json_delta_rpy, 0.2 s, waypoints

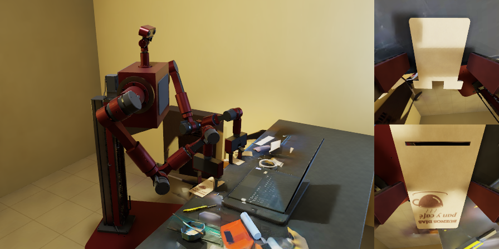R 370 -147 14, 1 -1 -100, 85 -53 1, 92. L 507 162 14, 0 0 -100, -57 -82 0, 84. Base. Camera 479 -1604 867, -14 93 -34, 99 14 0

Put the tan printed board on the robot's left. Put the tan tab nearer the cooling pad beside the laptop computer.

{"right": {"position": {"x": 0.4, "y": -0.2, "z": -2.5}, "rotation": {"roll": 0.0, "pitch": -0.1, "yaw": -0.3}, "grip": 0.95}, "left": {"position": {"x": -0.1, "y": 0.1, "z": -1.9}, "rotation": {"roll": 0.0, "pitch": 0.0, "yaw": -0.2}, "grip": 0.86}}
